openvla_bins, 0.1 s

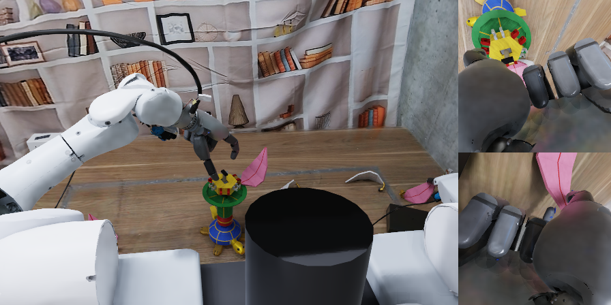R 629 95 1144, -27 12 96, -95 -22 -24, 24, tips -32 -155 226, -28 -186 227, -7 -148 128, 12 -151 122, 32 -151 116. L -25 32 906, 2 84 54, 41 -50 76, 81, tips -53 125 234, -55 218 232, -12 147 136, 10 150 133, 29 151 125. Camera 813, 0 -81 -59

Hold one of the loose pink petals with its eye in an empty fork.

127 129 131 128 128 128 59 128 128 128 128 128 128 128 128 128 128 128 128 128 128 128 128 128 128 128 128 128 219 128 128 128 128 128 128 128 128 128 128 128 128 128 128 128
